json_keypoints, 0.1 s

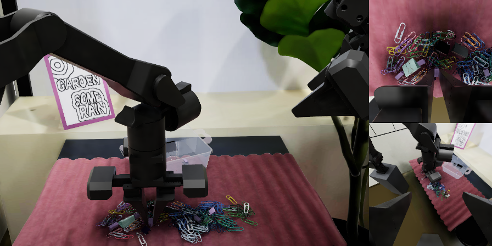R 136 -138 272, 42 61 -67, 82 -57 0, 86. L 242 60 17, -1 1 -100, -9 -100 0, 6. Camera -287 76 462, 88 -12 -45, -14 -99 0
{"right": {"points": [85.4, -212.0, 351.7, 92.6, -108.4, 271.7, 179.6, -168.6, 271.5]}, "left": {"points": [243.2, 59.4, 136.6, 241.3, 47.1, 16.6, 243.7, 72.9, 16.7]}}

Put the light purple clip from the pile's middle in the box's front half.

{"right": {"points": [85.3, -212.0, 351.7, 92.4, -108.3, 271.7, 179.6, -168.6, 271.5]}, "left": {"points": [243.1, 59.5, 136.6, 241.6, 50.1, 16.6, 243.4, 70.0, 16.7]}}
